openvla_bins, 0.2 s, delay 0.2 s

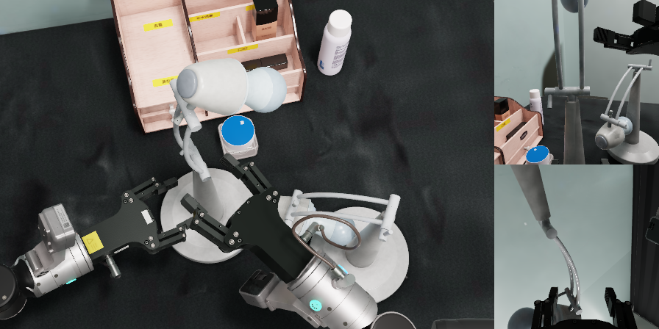R -40 22 715, -73 -68 2, -61 64 -46, 61. L -92 53 880, 86 -42 28, 49 83 -27, 54. Camera 1003, 0 -35 -94

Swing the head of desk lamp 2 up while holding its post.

133 135 139 87 103 135 219 133 136 127 139 122 123 191
